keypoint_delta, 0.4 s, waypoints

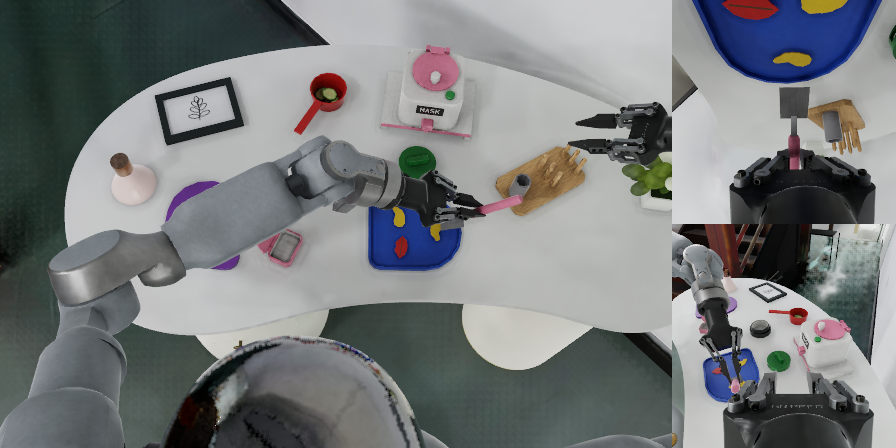R 369 898 527, -74 57 35, 41 -1 91, 35. L 241 1046 464, 87 49 0, 2 -4 100, 14. Camera 1143, 0 92 39, 100 0 0

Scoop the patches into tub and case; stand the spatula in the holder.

R529497507506510505517511509 L516512505491517483491515510
